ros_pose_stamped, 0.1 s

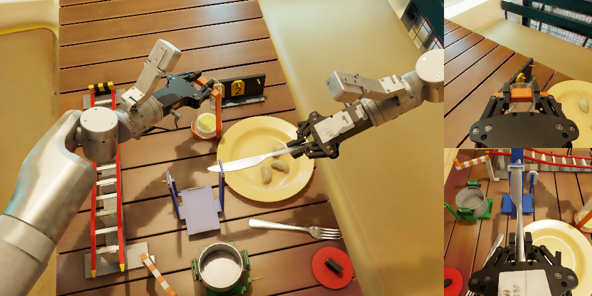R 430 -119 200, -8 86 -50, 100 9 0, 13. L 628 27 185, 59 -76 -29, -79 -61 0, 29. Camera 113 78 809, 49 -9 -87, -18 -98 0
right_pose: {position: {x: 0.4300, y: -0.1188, z: 0.1999}, orientation: {x: -0.585, y: -0.638, z: -0.337, w: 0.370}}
right_gripper: {position: 0.0127}
left_pose: {position: {x: 0.6283, y: 0.0268, z: 0.1853}, orientation: {x: 0.721, y: -0.354, z: 0.535, w: 0.261}}
left_gripper: {position: 0.0293}

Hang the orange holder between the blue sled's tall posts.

right_pose: {position: {x: 0.4298, y: -0.1186, z: 0.2001}, orientation: {x: -0.585, y: -0.639, z: -0.337, w: 0.370}}
right_gripper: {position: 0.0000}
left_pose: {position: {x: 0.6275, y: 0.0268, z: 0.1856}, orientation: {x: 0.722, y: -0.353, z: 0.536, w: 0.260}}
left_gripper: {position: 0.0000}
